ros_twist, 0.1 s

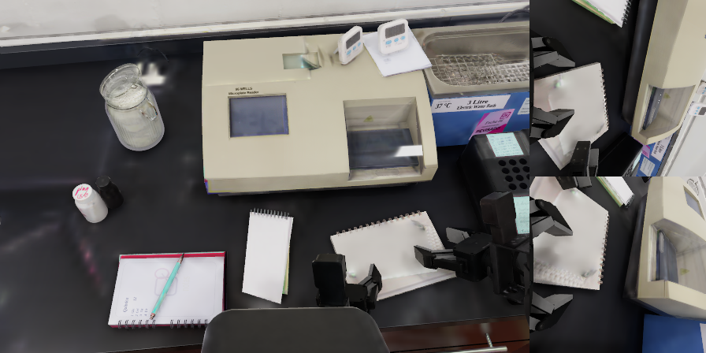R 392 -287 30, 57 53 -63, 53 -82 -22, 84. L 332 -131 30, 81 -30 -50, -15 -94 31, 65. Camera 5 7 859, 54 3 -84, 2 -100 -3

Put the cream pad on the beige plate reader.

right_twist: {linear: {x: -0.007, y: 0.021, z: -0.041}, angular: {x: 0.00, y: 0.00, z: 0.00}}
right_gripper: {position: 0.082}
left_twist: {linear: {x: 0.008, y: -0.015, z: -0.022}, angular: {x: 0.00, y: 0.00, z: 0.00}}
left_gripper: {position: 0.064}
